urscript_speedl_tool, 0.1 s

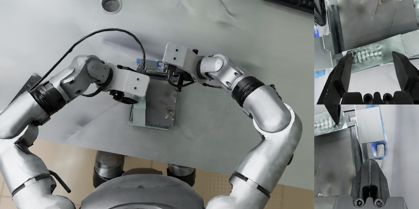R 77 666 178, -64 75 15, 25 1 97, 0. L -4 659 120, 62 78 -12, -24 5 -97, 57. Camera 718, 7 99 12, 100 -7 0

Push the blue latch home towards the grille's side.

speedl(in_tool([0.000, 0.000, 0.000, 0.00, 0.00, 0.00]), a=5) # right
rq_move(255) # right
speedl(in_tool([0.000, 0.000, 0.000, -0.03, -0.01, 0.03]), a=5) # left
rq_move(85) # left
